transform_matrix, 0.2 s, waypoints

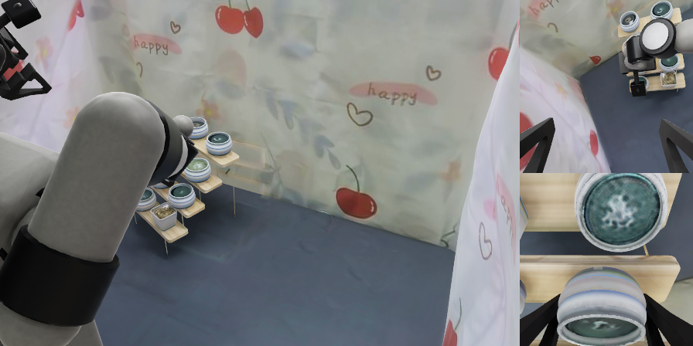R 498 201 136, 27 -11 -96, 35 94 -1, 63. L 272 257 492, 76 2 -65, -31 -86 -39, 89. Camera -208 -458 818, 71 39 -58, 48 -88 0
right matrix: -0.899 0.347 0.267 0.498 0.331 0.938 -0.106 0.201 -0.287 -0.007 -0.958 0.136; gripper: 0.063
left matrix: 0.572 -0.313 0.758 0.272 -0.502 -0.864 0.023 0.257 0.648 -0.394 -0.652 0.492; gripper: 0.089

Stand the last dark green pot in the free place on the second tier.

right matrix: -0.907 0.330 0.262 0.496 0.319 0.944 -0.087 0.206 -0.276 0.005 -0.961 0.133; gripper: 0.022
left matrix: 0.571 -0.309 0.761 0.271 -0.501 -0.865 0.024 0.257 0.651 -0.395 -0.649 0.491; gripper: 0.090
